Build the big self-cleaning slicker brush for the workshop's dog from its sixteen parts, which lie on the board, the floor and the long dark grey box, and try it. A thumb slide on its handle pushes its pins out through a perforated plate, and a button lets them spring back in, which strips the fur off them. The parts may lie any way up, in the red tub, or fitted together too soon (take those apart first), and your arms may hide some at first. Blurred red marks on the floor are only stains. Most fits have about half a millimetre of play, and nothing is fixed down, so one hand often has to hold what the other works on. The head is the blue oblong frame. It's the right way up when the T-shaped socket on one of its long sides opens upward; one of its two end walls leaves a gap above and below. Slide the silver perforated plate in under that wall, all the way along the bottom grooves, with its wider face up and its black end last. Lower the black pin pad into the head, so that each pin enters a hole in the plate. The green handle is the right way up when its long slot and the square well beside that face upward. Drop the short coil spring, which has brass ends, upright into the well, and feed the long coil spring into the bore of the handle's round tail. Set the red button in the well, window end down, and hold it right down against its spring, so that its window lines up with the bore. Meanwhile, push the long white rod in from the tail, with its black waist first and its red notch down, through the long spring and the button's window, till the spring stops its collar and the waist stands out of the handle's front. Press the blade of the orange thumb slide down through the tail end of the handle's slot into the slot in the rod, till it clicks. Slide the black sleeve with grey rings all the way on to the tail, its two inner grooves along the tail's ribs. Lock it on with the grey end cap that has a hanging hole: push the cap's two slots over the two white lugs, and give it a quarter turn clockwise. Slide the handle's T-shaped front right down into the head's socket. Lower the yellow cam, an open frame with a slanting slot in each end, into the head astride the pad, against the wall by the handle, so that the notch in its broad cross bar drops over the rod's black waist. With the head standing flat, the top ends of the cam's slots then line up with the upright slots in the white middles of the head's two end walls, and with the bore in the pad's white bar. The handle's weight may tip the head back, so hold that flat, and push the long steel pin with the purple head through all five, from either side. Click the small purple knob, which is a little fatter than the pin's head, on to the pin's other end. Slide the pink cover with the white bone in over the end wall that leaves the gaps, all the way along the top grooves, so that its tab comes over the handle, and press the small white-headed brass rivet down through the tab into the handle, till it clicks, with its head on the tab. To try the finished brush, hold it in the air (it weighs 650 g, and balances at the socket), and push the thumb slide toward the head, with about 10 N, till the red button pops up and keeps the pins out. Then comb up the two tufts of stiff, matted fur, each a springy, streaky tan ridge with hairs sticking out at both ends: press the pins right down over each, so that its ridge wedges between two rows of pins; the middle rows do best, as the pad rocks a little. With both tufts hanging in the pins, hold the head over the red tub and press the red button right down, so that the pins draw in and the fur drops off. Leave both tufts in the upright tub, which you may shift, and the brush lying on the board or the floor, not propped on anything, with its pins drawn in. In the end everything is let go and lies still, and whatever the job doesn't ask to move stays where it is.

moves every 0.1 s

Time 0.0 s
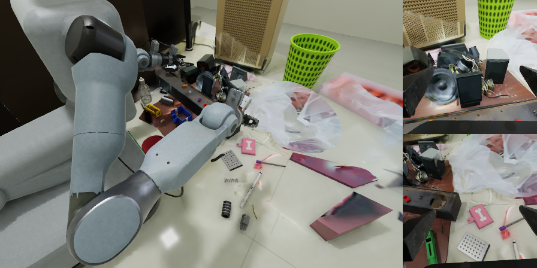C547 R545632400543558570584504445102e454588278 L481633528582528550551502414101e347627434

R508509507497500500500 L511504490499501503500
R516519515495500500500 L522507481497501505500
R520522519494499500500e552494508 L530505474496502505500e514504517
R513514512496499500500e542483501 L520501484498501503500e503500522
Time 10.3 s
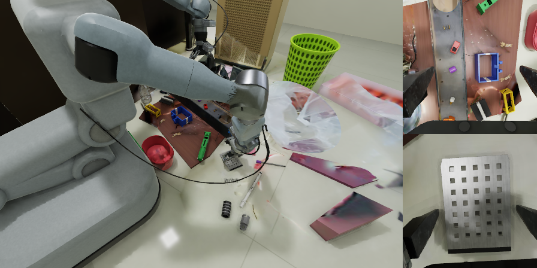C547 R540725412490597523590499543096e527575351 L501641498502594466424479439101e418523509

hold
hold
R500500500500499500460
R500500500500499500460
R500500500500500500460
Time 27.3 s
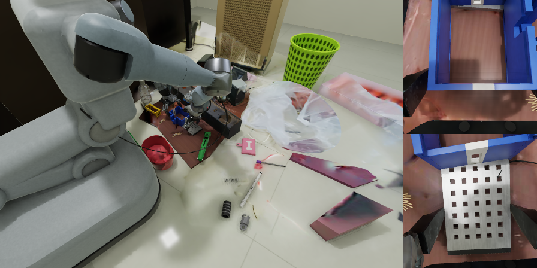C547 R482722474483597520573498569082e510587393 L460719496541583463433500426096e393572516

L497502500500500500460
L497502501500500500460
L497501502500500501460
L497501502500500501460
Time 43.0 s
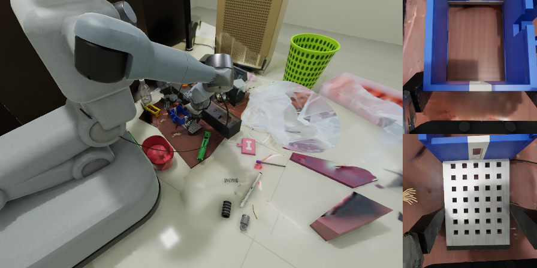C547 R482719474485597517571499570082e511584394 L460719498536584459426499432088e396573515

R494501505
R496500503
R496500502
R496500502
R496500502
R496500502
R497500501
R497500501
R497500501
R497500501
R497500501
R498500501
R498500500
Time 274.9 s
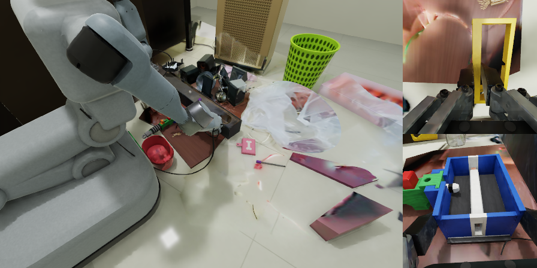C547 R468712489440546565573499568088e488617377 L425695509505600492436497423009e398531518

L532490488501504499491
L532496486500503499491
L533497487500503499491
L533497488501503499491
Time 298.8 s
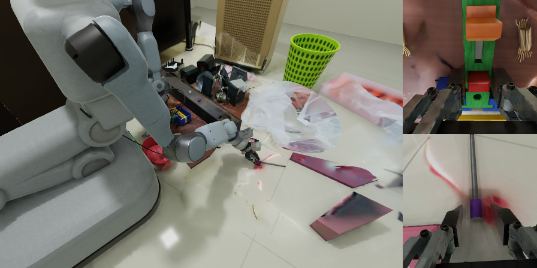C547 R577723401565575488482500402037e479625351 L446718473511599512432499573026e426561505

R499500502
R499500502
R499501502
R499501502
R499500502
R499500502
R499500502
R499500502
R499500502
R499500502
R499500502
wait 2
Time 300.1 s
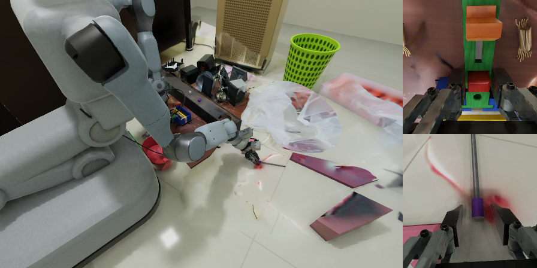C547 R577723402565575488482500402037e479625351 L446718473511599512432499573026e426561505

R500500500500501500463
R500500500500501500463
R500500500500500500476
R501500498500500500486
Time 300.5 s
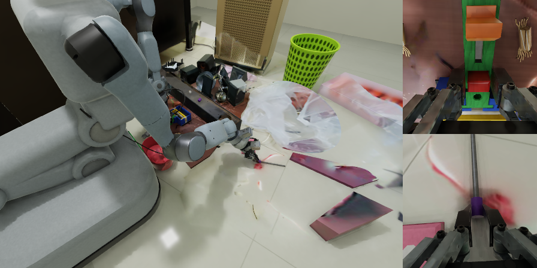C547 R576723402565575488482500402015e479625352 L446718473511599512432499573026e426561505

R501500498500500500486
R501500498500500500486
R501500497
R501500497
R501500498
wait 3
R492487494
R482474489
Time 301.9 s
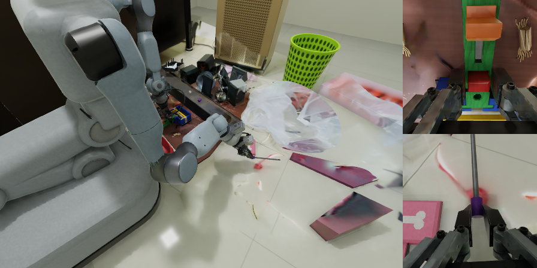C547 R564706399566575496495499400015e473624330 L446718473511599512432499573026e426561505

R480478517501481499490
R480481516501481500490
R479484516501481500490
R480485515501481500490
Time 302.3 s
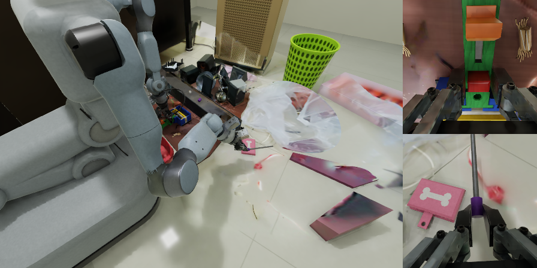C547 R558699405565575513519501402015e475619318 L446718473511599512432499573026e426561505

R479487514500481500490
R480487514500482499490
R480488515500481499490e506486481
R480489515500481500490
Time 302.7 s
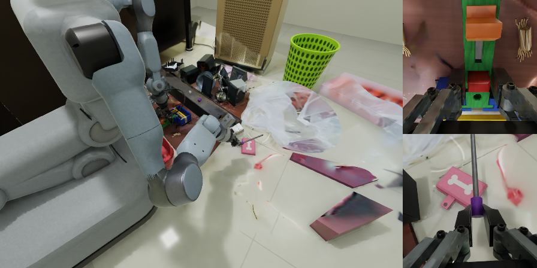C547 R550694413558574533549500413015e479612308 L446718473511599512432499573026e426561505

R481490513500482500490
R481490514500482499490
R480491514500482500490
R481491515500481500490
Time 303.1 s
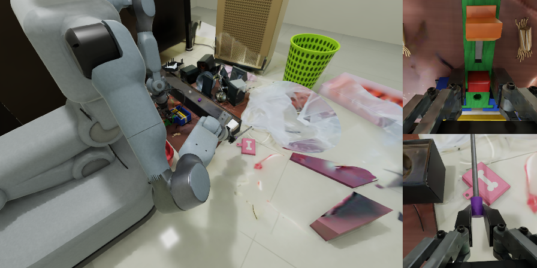C547 R543690419547575547570501429015e484605303 L446718473511599512432499573026e426561505

R484491515500481499490
R483492515500482499490
R482493515501482499490
R482494514501482500490
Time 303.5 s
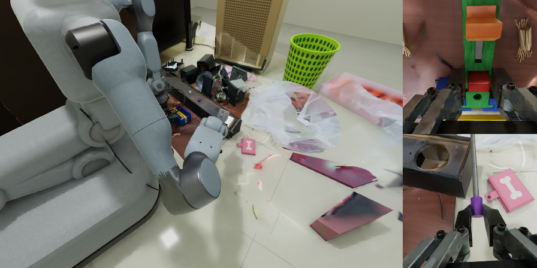C547 R535688426533574559587501451015e490599301 L446718473511599512432499573026e426561505

R483496513500482500490
R485496513500482499490
R485498513500482499490
R485498513500482499490
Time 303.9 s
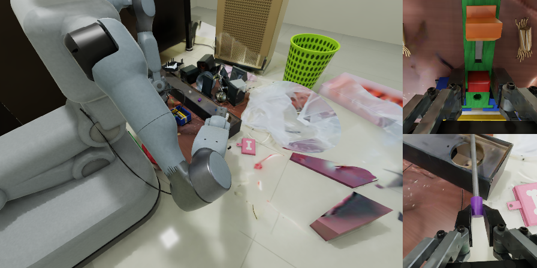C547 R527686433515574566597501476015e496595302 L446718473511599512432499573026e426561505

R486498514500482499490
R486499514500483499490
R486500514500483499490
R484501515501482500490
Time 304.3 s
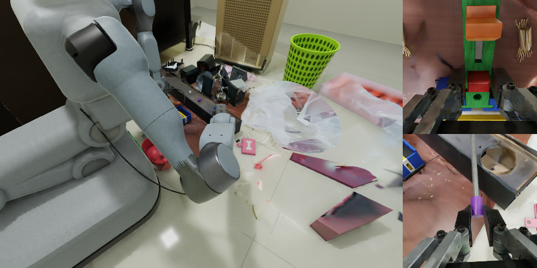C547 R520686439498574568600500503015e501594307 L446718473511599512432499573026e426561505

R484501516501482500490
R486503515500482499490
R485503516501482499490
R485503516501482500490
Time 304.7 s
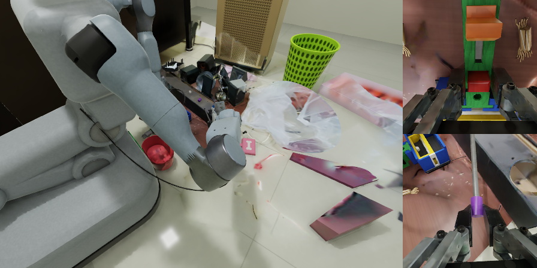C547 R513687445482573566596500527015e505595314 L446718473511599512432499573026e426561505

R484505515500482500490
R485506516500482499490
R486507515501484499490
R489507512501487500490
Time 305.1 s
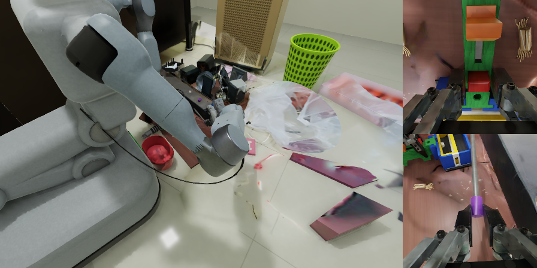C547 R504689452464573558585499553015e509598326 L446718473511599512432499573026e426561505

R491508509500489500490
R494507508500491499490
R495505507500493499490
R495504506500494500490
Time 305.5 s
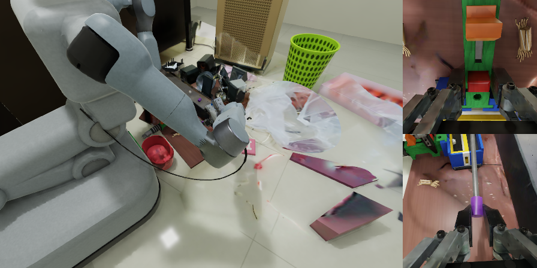C547 R501692454458573553578499563015e510599333 L446718473511599512432499573026e426561505

R495504506500495500490
R496504505500495500490
R495504505501495500490
R496503505501496500490
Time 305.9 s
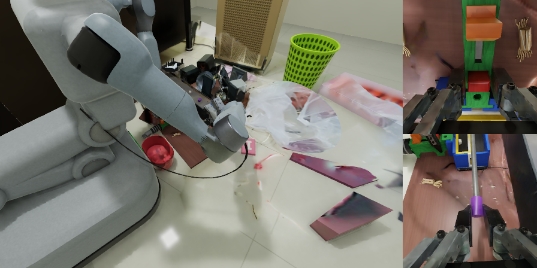C547 R499694456454573550573499568015e511600337 L446718473511599512432499573026e426561505

R498502503
R500500502
hold
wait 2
R499513501
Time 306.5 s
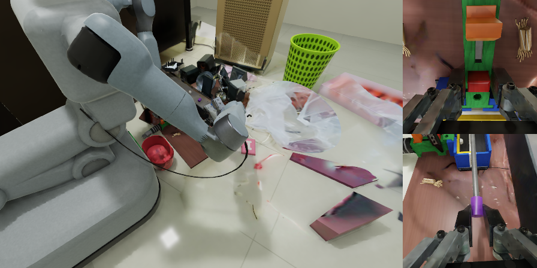C547 R498694456453573550572499569015e511600338 L446718473511599512432499573026e426561505

R499525502
R499520499
R500519498498500499490
R500520500
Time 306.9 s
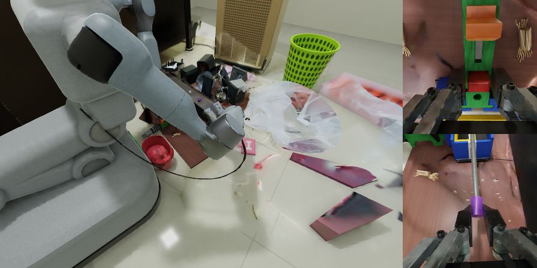C547 R498702457454574549572499570015e509603342 L446718473511599512432499573026e426561505

R498519501
R500512499
R500511498
R499511500
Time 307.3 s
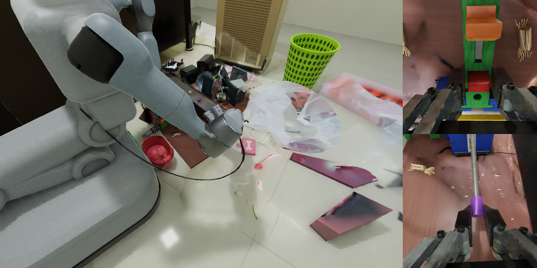C547 R499707457454574549572499570015e508605344 L446718473511599512432499573026e426561505

R498511499
R499510499
R499509499
R498509500
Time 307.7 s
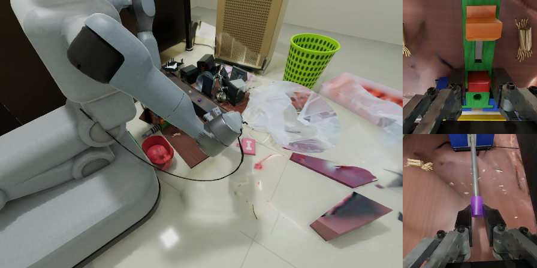C547 R498710457454574549572499570015e507606346 L446718473511599512432499573026e426561505

R498509500
R499507500
R499504499
R499502499
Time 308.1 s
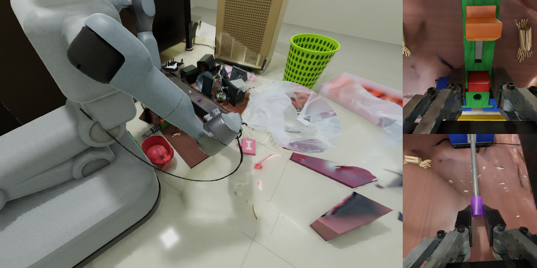C547 R498712457454574549572499569015e506607348 L446718473511599512432499573026e426561505

R499501500
R499501500
R499501500
R498501500
R498501500
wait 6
R498500502
R497500505499500499490
R495500506
R495498506
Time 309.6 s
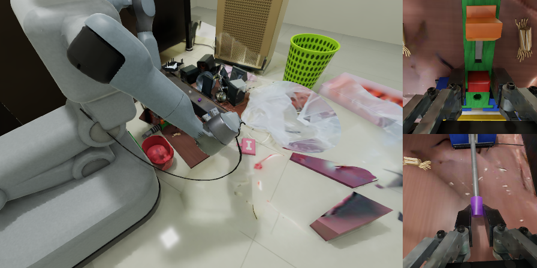C547 R497713458454575548572499569015e506607348 L446718473511599512432499573026e426561505

R496498506
R495499506
R494498507
R495499506
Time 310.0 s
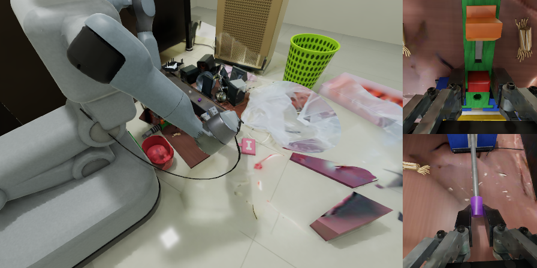C547 R495713461454575549572499569015e505608349 L446718473511599512432499573026e426561505

R495499506
R495499505
R497499503
hold
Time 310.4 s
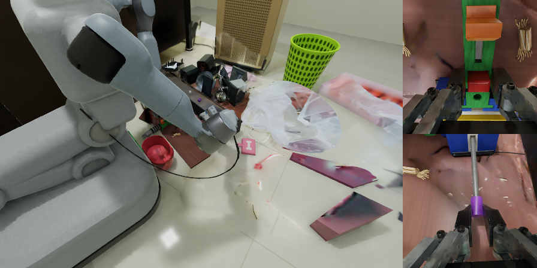C547 R493713462454575549572499569015e505608350 L446718473511599512432499573026e426561505

hold
hold
R493500507
R487500514
R483499518
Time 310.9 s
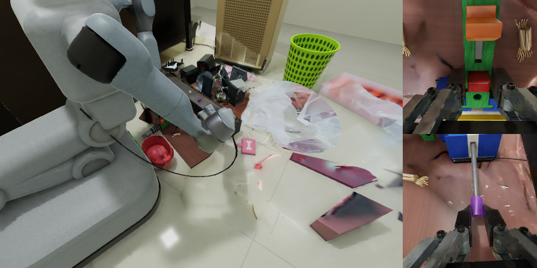C547 R490713466454575548572499569015e504609353 L446718473511599512432499573026e426561505

R484499517
R484499517
R484499517
R485500516
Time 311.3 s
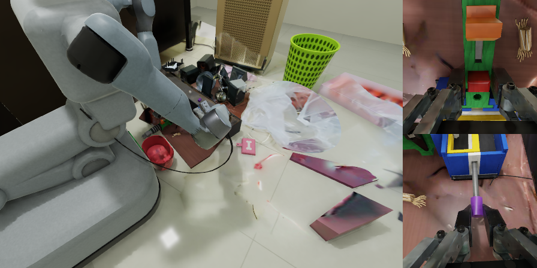C547 R483713473454575548572499569015e502611357 L446718473511599512432499573026e426561505

R487500514
R491500510
R493500508
R494500507
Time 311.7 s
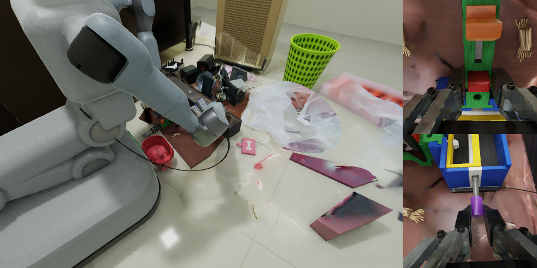C547 R479713477454575548572499569015e501612360 L446718473511599512432499573026e426561505

R496500504
R497500503
R497500504
R496500505
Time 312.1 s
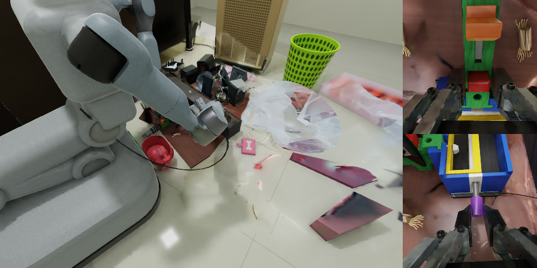C547 R478713478454575548572499569015e500612361 L446718473511599512432499573026e426561505

R496500505
R496500505
R495500505
R497500503
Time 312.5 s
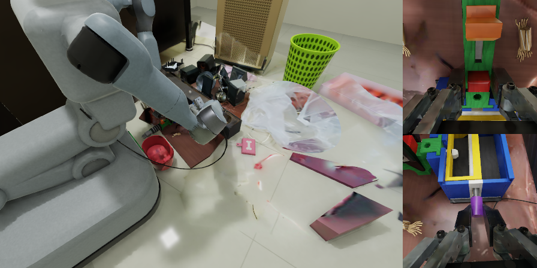C547 R476713480455575548572499569015e499612363 L446718473511599512432499573026e426561505

hold
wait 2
R498500502
R496500504
R496500504
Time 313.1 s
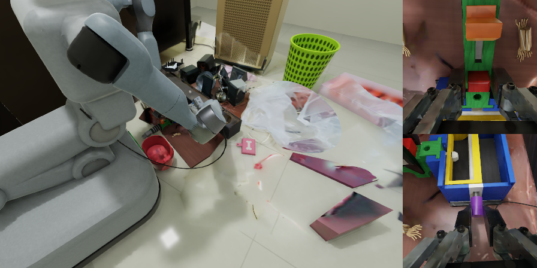C547 R475713481455575548572499569015e499613364 L446718473511599512432499573026e426561505

R496500504
R495500504
R496500504
R498500502
